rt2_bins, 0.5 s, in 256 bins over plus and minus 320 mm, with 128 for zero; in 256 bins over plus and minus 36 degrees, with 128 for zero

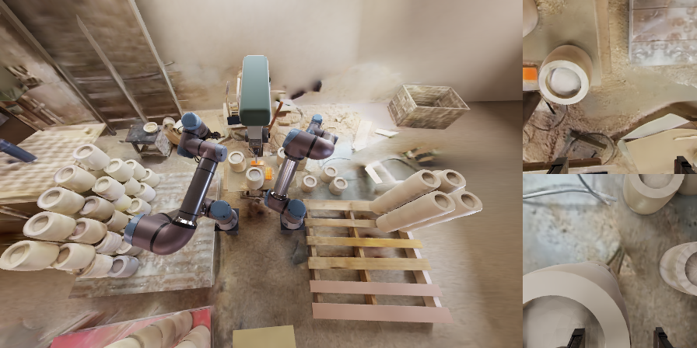R 614 -425 387, 0 0 -100, -100 0 0, 60. L 382 298 750, 48 2 -88, -1 100 2, 88. Camera -340 -8 1534, 51 -1 -86, -1 -100 0

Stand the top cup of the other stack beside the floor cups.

0 128 128 128 128 128 128 196 128 128 128 128 128 128 0
